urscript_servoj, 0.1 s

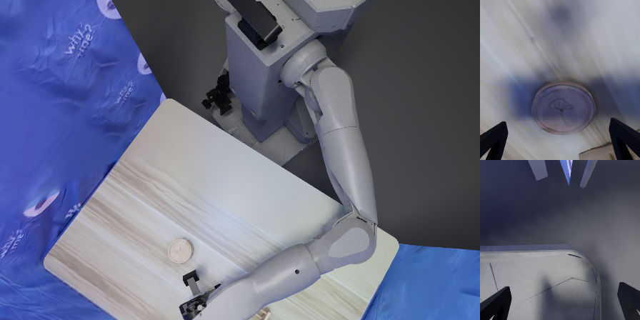R joints 53 -8 7 119 -13 -42 -13, 156 -195 -403, 38 1 -93, 0 -100 -1, 89. L joints 94 61 -94 -74 1 0 90, 667 472 64, 0 0 -100, -98 22 0, 89. Torso joints -590. Base. Camera 450 367 1091, -14 -17 -97, -78 63 0
servoj([0.9212, -0.1411, 0.1206, 2.0703, -0.2280, -0.7302, -0.2301]) # right
rq_move(3) # right
servoj([1.6423, 1.0668, -1.6387, -1.2862, 0.0257, -0.0048, 1.5656]) # left
rq_move(4) # left
set_torso([-0.590])
set_base([0.000, 0.000, 0.0000])

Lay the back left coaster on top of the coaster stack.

servoj([1.6343, 1.0681, -1.6428, -1.2677, 0.0248, -0.0048, 1.5593]) # left
rq_move(0) # left
